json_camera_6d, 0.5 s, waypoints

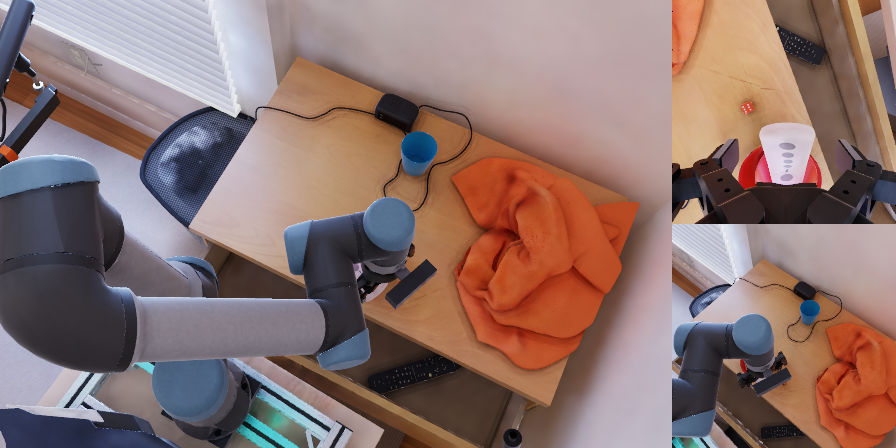R 78 107 1242, 0 38 92, -75 61 -26, 85. Camera 1323, 0 -38 -93
{"arm": {"position": [0.078, 0.107, 1.242], "rotation": [0.661, 0.694, -0.285, -0.751, 0.610, -0.255], "gripper": 0.085}}

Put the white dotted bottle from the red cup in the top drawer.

{"arm": {"position": [0.076, 0.126, 1.292], "rotation": [0.661, 0.694, -0.285, -0.750, 0.609, -0.256], "gripper": 0.085}}
